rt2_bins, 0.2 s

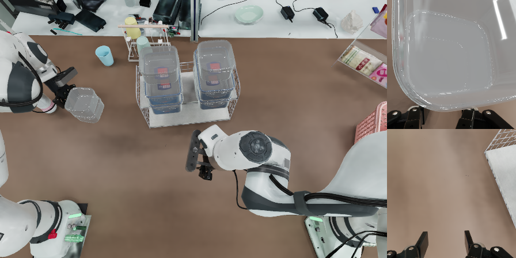R 202 -22 169, 18 32 -93, 98 -14 14, 57. L 497 579 29, -42 -35 -84, -91 14 40, 46. Camera 1 4 909, 40 1 -91, 1 -100 0

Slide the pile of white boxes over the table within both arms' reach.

0 128 128 128 128 128 128 92 129 117 129 127 123 117 138
